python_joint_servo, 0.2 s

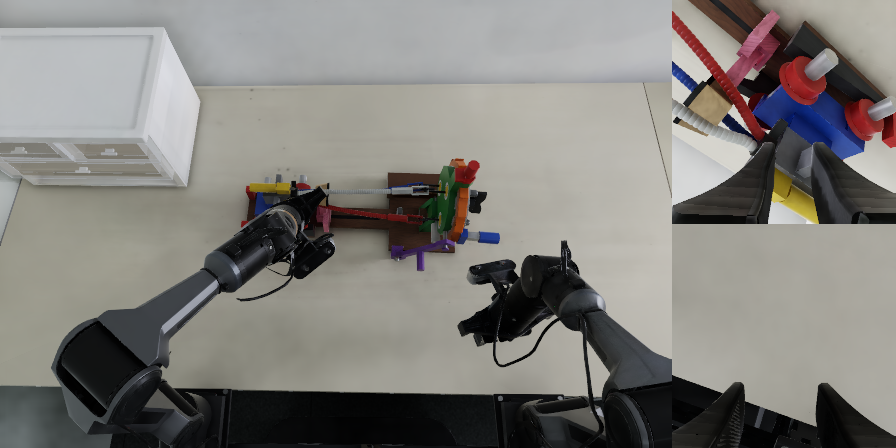R joints 10 81 -32 14 57 -15, 141 -227 77, -22 16 -96, 22 -95 -21, 37. L joints -38 92 -59 29 41 87, 334 128 158, 51 1 -86, -54 79 -31, 18. Camera -11 4 989, 37 5 -93, 2 -100 -4
right.servo_j([0.175, 1.420, -0.556, 0.244, 0.988, -0.256])
right.gripper.move(0.037)
left.servo_j([-0.656, 1.597, -1.038, 0.503, 0.715, 1.517])
left.gripper.move(0.018)

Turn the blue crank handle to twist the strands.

right.servo_j([0.104, 1.395, -0.548, 0.367, 1.021, -0.206])
right.gripper.move(0.038)
left.servo_j([-0.559, 1.567, -1.080, 0.348, 0.743, 1.533])
